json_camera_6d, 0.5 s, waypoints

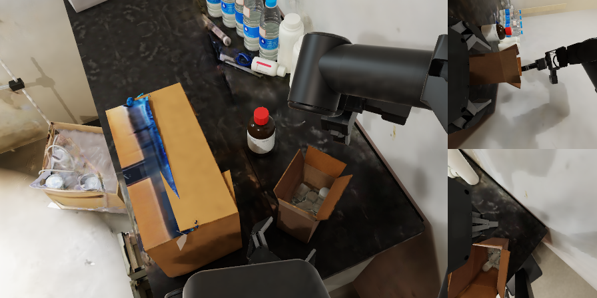R 258 -23 909, 27 51 82, -44 82 -37, 0. L 152 173 890, 63 -71 31, 78 56 -28, 102. Camera 997, -7 -50 -87
{"right": {"position": [0.258, -0.023, 0.909], "rotation": [0.859, 0.256, -0.444, -0.436, 0.821, -0.370], "gripper": 0.000}, "left": {"position": [0.152, 0.173, 0.890], "rotation": [-0.027, -0.423, -0.906, 0.780, 0.558, -0.284], "gripper": 0.102}}

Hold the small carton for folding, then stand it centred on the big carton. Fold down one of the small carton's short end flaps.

{"right": {"position": [0.258, -0.022, 0.908], "rotation": [0.859, 0.257, -0.443, -0.436, 0.821, -0.370], "gripper": 0.000}, "left": {"position": [0.146, 0.173, 0.921], "rotation": [-0.094, -0.460, -0.883, 0.832, 0.451, -0.324], "gripper": 0.104}}
